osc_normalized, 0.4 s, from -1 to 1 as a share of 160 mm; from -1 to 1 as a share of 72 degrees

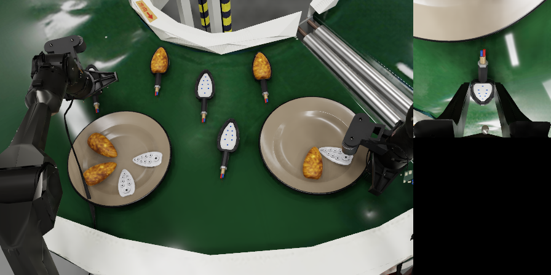R 343 -258 17, 6 16 -99, -88 47 2, 36. L 530 370 55, 40 11 -91, -28 96 0, 31. Camera -12 -6 856, 46 10 -88, 4 -99 -10

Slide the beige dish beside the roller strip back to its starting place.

[-0.006, -0.002, -0.003, 0.000, 0.000, 0.000, 0.15, 0.000, 0.000, 0.000, 0.000, 0.000, 0.000, 0.30]
